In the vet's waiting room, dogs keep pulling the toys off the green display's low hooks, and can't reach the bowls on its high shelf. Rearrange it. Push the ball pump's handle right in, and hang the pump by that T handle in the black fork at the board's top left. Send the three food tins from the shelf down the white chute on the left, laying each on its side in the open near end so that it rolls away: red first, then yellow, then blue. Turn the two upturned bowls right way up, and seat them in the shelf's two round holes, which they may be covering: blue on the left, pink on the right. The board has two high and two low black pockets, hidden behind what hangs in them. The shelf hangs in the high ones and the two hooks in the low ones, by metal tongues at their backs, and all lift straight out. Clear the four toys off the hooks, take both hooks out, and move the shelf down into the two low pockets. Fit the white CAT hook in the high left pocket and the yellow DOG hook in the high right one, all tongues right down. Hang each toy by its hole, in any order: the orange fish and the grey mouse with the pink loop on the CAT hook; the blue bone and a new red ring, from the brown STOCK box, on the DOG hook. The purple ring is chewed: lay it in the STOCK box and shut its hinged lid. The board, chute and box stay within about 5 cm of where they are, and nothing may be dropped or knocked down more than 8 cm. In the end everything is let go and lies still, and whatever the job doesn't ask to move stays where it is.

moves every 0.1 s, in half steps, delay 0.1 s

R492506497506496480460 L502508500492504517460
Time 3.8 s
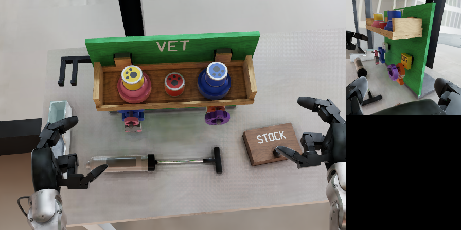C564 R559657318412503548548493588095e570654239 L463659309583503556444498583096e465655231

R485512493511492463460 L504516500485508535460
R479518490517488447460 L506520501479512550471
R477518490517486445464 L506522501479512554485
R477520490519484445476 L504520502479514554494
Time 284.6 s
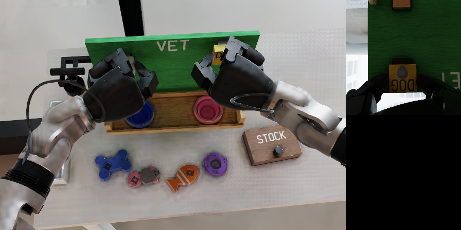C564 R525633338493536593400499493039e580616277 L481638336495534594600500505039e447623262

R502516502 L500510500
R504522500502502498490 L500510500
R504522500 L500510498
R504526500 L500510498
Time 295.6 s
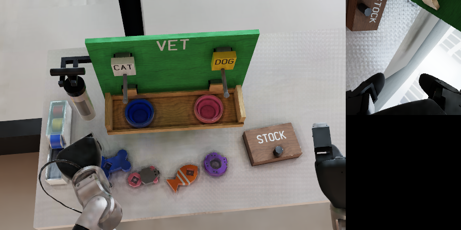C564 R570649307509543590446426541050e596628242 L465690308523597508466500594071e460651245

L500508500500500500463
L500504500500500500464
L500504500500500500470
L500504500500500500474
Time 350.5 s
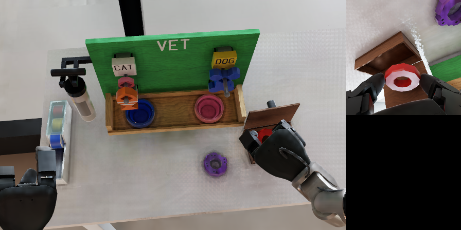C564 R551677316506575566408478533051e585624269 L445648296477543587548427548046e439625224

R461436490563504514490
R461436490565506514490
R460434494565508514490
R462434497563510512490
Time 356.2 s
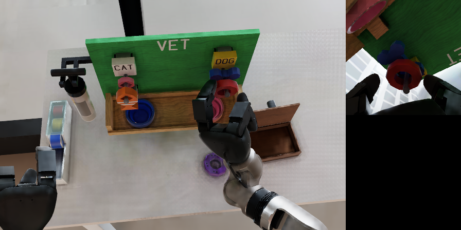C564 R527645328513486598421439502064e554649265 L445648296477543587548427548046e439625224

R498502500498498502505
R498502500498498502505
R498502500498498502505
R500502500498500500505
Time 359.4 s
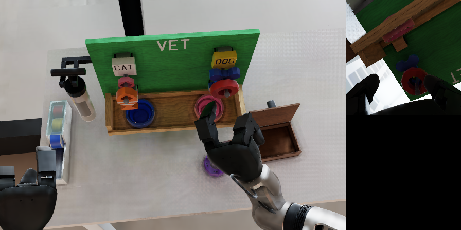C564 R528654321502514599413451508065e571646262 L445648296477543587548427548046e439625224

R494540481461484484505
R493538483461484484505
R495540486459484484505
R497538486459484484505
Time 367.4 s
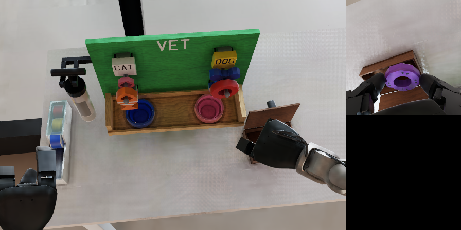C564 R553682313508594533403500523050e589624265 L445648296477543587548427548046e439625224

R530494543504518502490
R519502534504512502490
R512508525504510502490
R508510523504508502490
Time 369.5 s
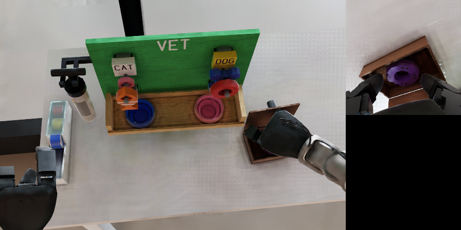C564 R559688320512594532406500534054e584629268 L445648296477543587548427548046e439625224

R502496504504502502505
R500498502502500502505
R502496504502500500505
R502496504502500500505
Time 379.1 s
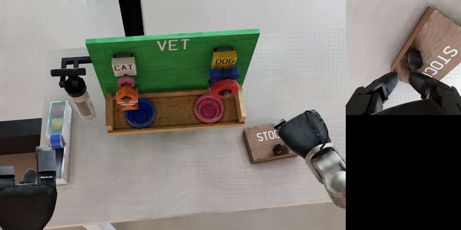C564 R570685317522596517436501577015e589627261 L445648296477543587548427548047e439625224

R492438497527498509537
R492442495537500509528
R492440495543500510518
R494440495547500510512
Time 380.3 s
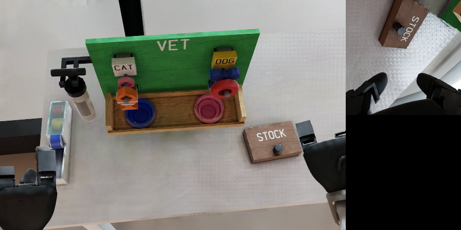C564 R570660309512569571442447561043e596624247 L445648296477543587548427548047e439625224

R497442490545500508505
R497442488547500508505
R497440488547500508505
R499456492534500505505
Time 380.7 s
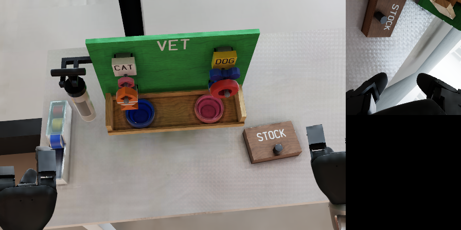C564 R570653307510552585445432548043e596626244 L445648296477543587548427548047e439625224

R498472498518498502505
R496486500508498501505
R496492500504498500505
R496494500
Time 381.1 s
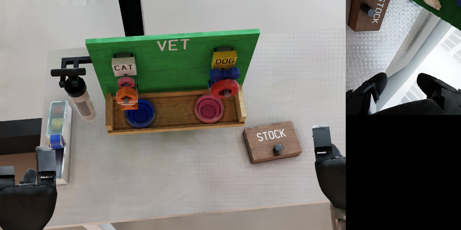C564 R570649307509543590446426541044e596628243 L445648296477543587548427548047e439625224

R496494500
R498494500
R498494500
R496494500
R496496500
R496496500
R498496500
R498496500
R498496500
R498494500
R496494500
R498496500
R498496498
R498496500
R498496500
R498496500
R498496500
R498496500
R498496500
R498496500
R498496500
R498496500
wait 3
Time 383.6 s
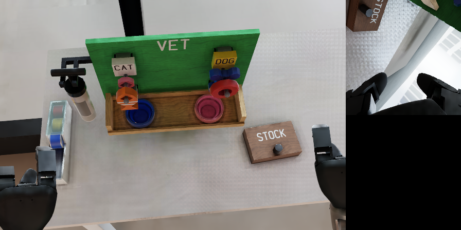C564 R570649307509543590446426540044e596628243 L445648296477543587548427548047e439625224

hold
hold
hold
hold
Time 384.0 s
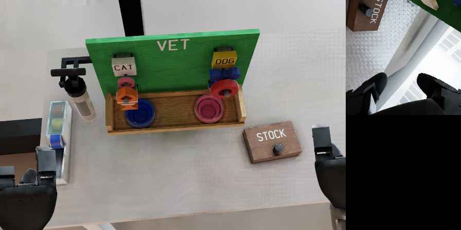C564 R570649307509543590446426540044e596627243 L445648296477543587548427548047e439625224

hold
hold
hold
hold
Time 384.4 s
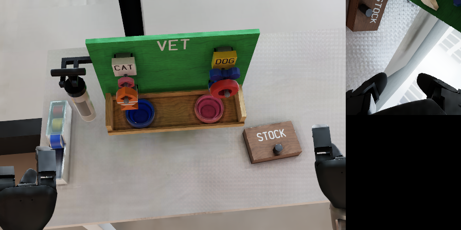C564 R570649307509543590446426540044e596627243 L445648296477543587548427548047e439625224

done
